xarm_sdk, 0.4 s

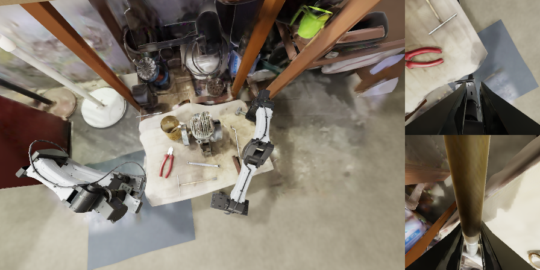R 553 -352 16, 20 4 -98, -95 27 -18, 27. L -38 175 138, -5 -27 -96, -98 17 0, 25. Camera 136 -127 877, 25 5 -97, 20 -98 0
right.set_servo_cartesian([552.9, -351.6, 16.5, -169.6, 5.4, -104.8])
right.set_gripper_position(236)
left.set_servo_cartesian([-38.5, 175.1, 137.5, 180.0, -15.7, -100.0])
left.set_gripper_position(220)

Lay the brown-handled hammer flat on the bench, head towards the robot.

right.set_servo_cartesian([547.1, -352.1, 37.7, -169.9, 5.4, -103.1])
right.set_gripper_position(0)
left.set_servo_cartesian([-38.3, 175.0, 137.4, 180.0, -15.6, -100.0])
left.set_gripper_position(218)
